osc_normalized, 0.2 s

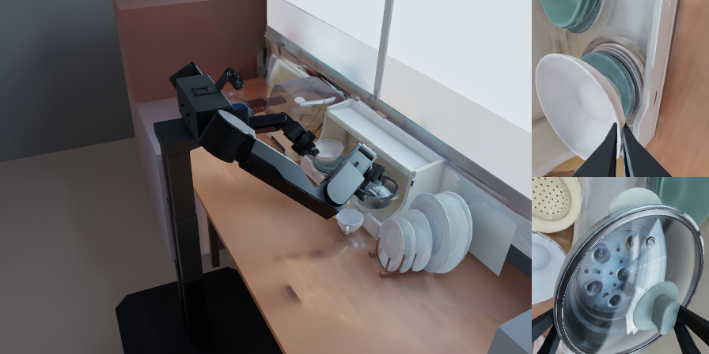R 677 -145 155, 42 12 -90, 84 33 43, 97. L 610 182 136, 60 2 -80, -79 -9 -60, 5. Base. Camera -250 -1417 1253, 31 77 -56, 93 -37 0

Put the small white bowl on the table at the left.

[-0.029, 0.000, 0.030, -0.003, 0.007, 0.003, -0.69, -0.007, -0.002, 0.005, 0.000, -0.005, -0.003, 1.00, 0.000, 0.000, 0.000]
